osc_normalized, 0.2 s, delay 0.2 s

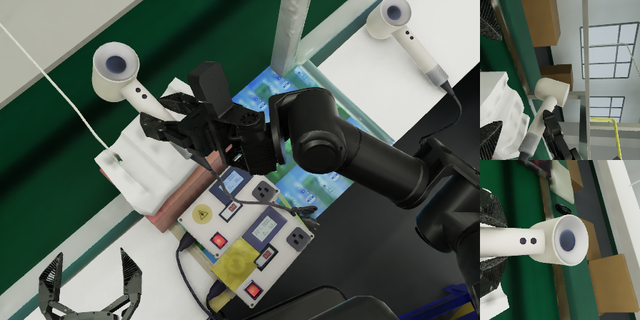R 556 51 292, 69 50 -52, 42 -86 -28, 38. L 371 220 311, 95 -31 -9, -31 -95 -2, 95. Camera 174 41 1142, 26 -11 -96, -39 -92 0

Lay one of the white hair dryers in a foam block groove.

[-0.033, 0.064, -0.039, -0.145, 0.017, -0.021, 1.00, 0.000, 0.000, 0.000, 0.000, 0.000, 0.000, -1.00]
